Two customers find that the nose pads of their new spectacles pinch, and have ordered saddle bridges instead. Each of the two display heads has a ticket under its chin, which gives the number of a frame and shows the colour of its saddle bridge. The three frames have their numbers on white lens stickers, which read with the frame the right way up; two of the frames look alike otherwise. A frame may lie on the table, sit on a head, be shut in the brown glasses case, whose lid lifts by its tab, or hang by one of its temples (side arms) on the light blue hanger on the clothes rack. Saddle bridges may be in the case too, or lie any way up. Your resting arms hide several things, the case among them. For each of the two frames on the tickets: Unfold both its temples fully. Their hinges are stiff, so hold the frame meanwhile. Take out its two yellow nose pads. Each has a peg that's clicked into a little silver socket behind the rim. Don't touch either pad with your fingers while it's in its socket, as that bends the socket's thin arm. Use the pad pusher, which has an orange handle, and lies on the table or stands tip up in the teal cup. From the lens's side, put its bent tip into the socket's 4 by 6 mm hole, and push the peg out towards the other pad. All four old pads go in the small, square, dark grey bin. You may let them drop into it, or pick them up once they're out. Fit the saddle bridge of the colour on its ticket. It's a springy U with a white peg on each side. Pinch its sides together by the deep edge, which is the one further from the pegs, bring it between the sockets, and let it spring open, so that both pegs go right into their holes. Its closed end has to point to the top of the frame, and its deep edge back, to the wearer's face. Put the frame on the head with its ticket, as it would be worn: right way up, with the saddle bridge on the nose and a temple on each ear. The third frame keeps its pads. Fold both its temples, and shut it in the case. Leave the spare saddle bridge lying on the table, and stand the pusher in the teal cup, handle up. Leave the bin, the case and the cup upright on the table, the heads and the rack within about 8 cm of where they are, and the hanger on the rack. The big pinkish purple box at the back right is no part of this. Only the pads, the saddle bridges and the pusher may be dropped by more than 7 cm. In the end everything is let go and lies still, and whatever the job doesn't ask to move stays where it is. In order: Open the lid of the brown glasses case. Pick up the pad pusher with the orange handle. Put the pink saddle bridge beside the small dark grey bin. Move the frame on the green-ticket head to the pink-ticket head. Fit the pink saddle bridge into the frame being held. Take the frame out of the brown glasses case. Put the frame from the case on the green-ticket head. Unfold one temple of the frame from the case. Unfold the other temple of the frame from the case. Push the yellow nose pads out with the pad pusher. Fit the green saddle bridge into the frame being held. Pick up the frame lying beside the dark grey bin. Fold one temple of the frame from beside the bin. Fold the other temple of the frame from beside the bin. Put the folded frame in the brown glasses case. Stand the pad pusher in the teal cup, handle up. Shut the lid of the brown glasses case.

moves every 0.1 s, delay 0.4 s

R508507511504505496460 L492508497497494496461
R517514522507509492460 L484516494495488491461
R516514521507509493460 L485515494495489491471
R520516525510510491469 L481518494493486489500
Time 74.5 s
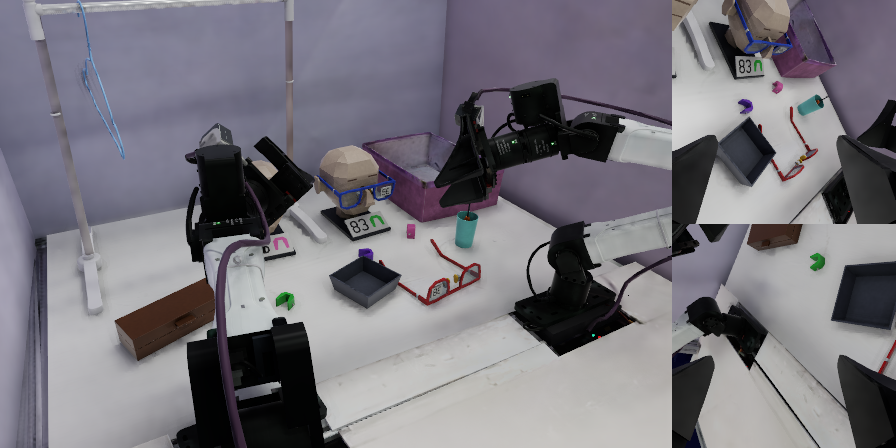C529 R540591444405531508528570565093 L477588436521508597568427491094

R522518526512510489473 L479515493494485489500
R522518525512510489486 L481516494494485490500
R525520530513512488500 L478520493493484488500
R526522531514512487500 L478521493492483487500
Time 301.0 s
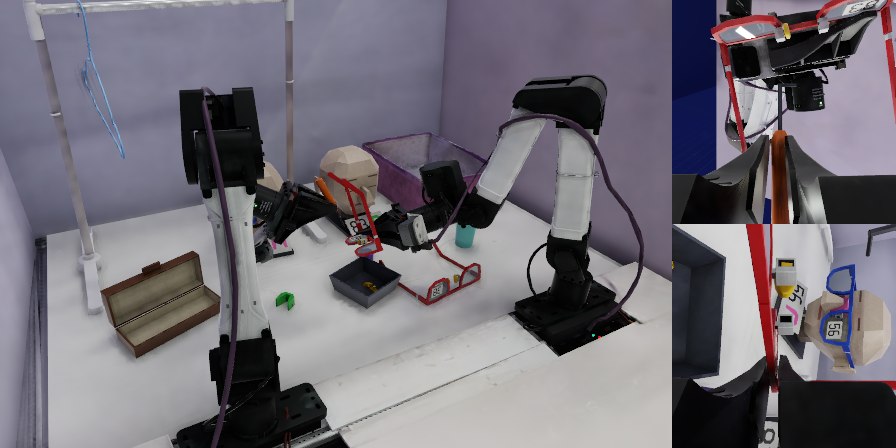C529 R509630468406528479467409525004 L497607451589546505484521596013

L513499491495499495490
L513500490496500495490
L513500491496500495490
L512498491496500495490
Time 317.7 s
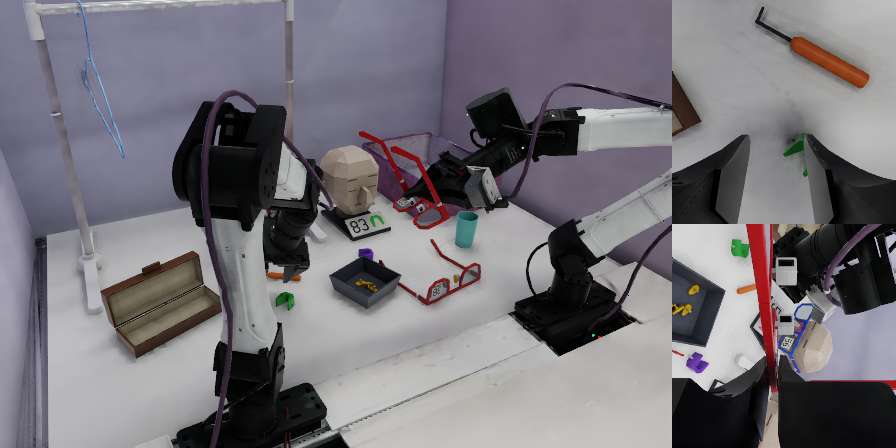C529 R529597445415547474451413504004 L468638449470581550594519527043

L514492494495532490500
L515490496496531490500
L514487498497529490500
L513486502499524491500
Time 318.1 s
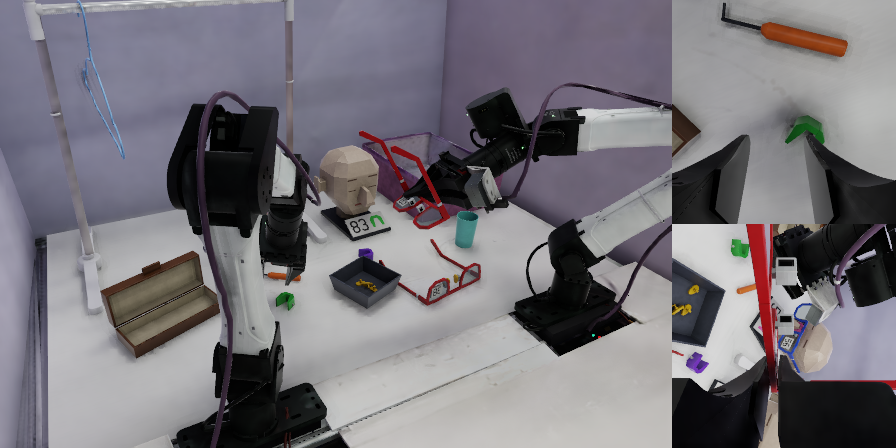C529 R528597445415547474451413504004 L469638446487587547599514501043

L513483505500524490500
L513483506500524490500
L512484507501521490500
L511487508502515491500
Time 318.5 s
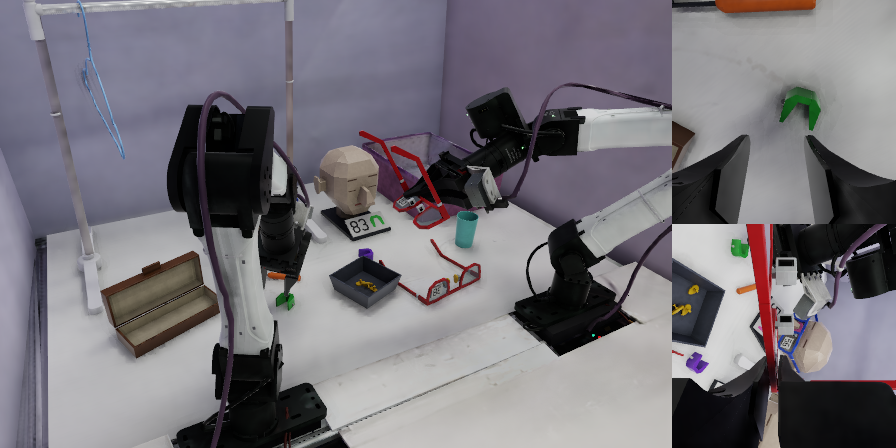C529 R528597445415547474451413504004 L470640441501592539597508477043

L510490509503510492500
L509490510503507493500
L508490512504505493500
L507490513504504493500
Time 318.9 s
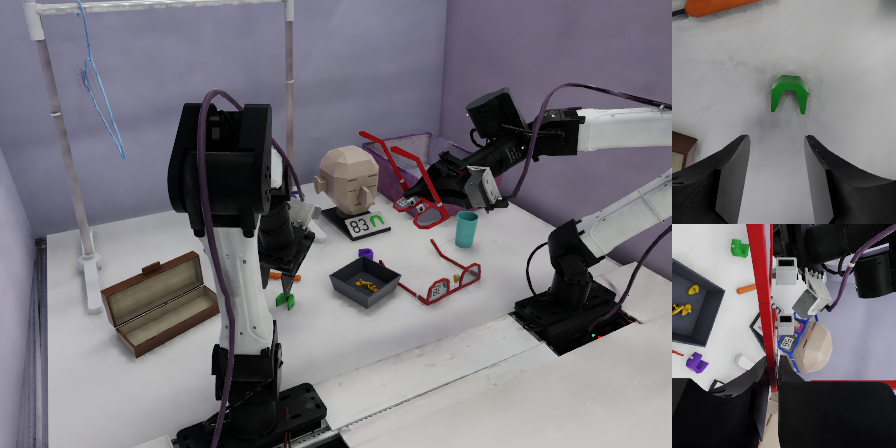C529 R528597445415547474451413504004 L472638440511593535592504461043

L507490513505503494500
L506493509503502495500
L506497504502501497500
L503499503
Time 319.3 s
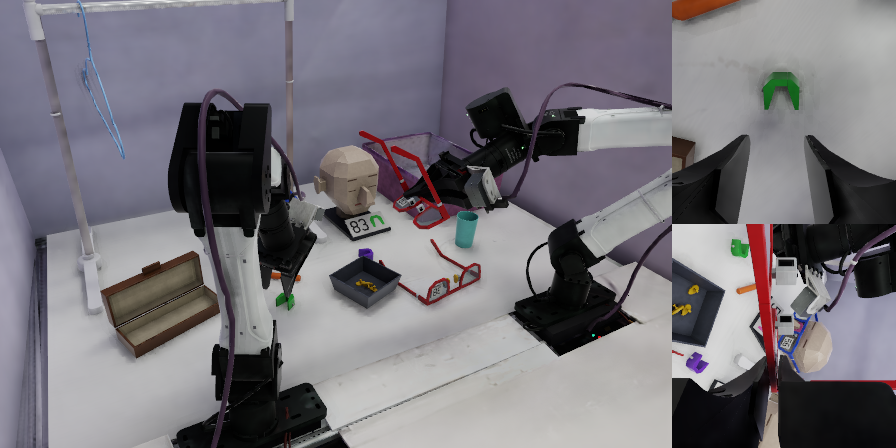C529 R528597445415547474451413504004 L472637441514593534590502457043

L501500502
hold
hold
hold
